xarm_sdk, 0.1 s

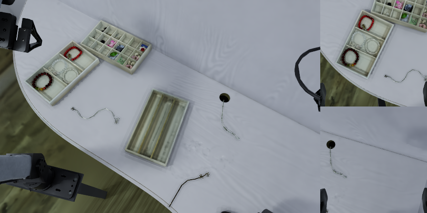R 273 -355 309, 47 -1 -88, -2 -100 -1, 98. L 275 362 302, 46 2 -89, 3 -100 -1, 98. Camera -5 -43 736, 39 9 -92, 23 -97 0
right.set_servo_cartesian([273.5, -355.4, 309.1, -179.7, -28.1, -1.4])
right.set_gripper_position(850)
left.set_servo_cartesian([274.8, 361.8, 302.2, -179.4, -27.3, 1.2])
left.set_gripper_position(850)

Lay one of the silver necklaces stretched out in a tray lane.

right.set_servo_cartesian([270.0, -350.9, 305.9, -179.1, -27.7, -2.6])
right.set_gripper_position(502)
